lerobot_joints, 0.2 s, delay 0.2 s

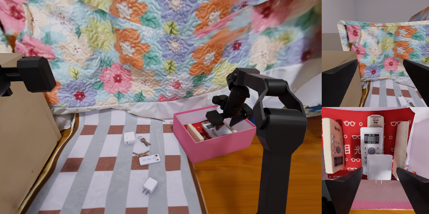R joints -9 121 105 -66 -4 -27, 437 -305 100, 15 5 -99, 32 -95 0, 65. L joints 5 37 62 -23 0 0, 246 271 445, 100 9 4, 9 -100 -1, 86. Camera -121 -22 569, 84 -2 -55, -3 -100 0
{"right_j1.pos": -8.6, "right_j2.pos": 120.5, "right_j3.pos": 104.7, "right_j4.pos": -65.8, "right_j5.pos": -4.3, "right_j6.pos": -27.2, "right_grip.pos": 75, "left_j1.pos": 5.1, "left_j2.pos": 37.1, "left_j3.pos": 62.4, "left_j4.pos": -23.1, "left_j5.pos": -0.2, "left_j6.pos": 0.3, "left_grip.pos": 100}

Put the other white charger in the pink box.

{"right_j1.pos": -8.6, "right_j2.pos": 120.4, "right_j3.pos": 107.8, "right_j4.pos": -69.0, "right_j5.pos": -4.3, "right_j6.pos": -27.2, "right_grip.pos": 88, "left_j1.pos": 5.3, "left_j2.pos": 38.0, "left_j3.pos": 62.7, "left_j4.pos": -23.6, "left_j5.pos": 0.2, "left_j6.pos": 0.0, "left_grip.pos": 100}
